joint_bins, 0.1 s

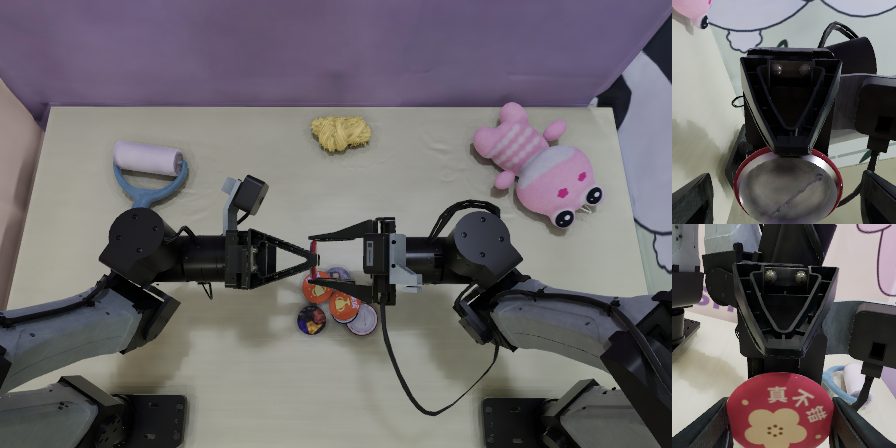R joints 39 94 24 70 -52 -16, 196 15 185, 0 100 0, 96 0 27, 49. L joints -29 88 18 67 60 -75, 197 32 183, 0 -100 -1, -23 -2 97, 73. Camera 63 -12 744, 30 1 -95, 1 -100 -1

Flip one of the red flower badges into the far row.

125 126 126 127 125 127 114 133 125 126 127 133 129 193
